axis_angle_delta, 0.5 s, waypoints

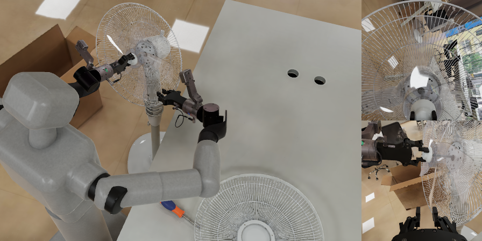R 517 0 182, 10 96 -28, 95 -17 -26, 22. L 554 201 206, 91 4 -42, 41 -33 85, 32. Camera -286 -682 1505, 46 34 -82, 59 -80 0

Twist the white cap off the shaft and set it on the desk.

right position: 0.0 0.0 0.0; rotation: 0.00 0.89 0.45 0.1; gripper: 2.2
left position: -1.9 0.1 0.8; rotation: 0.00 0.21 0.98 0.1; gripper: 0.0
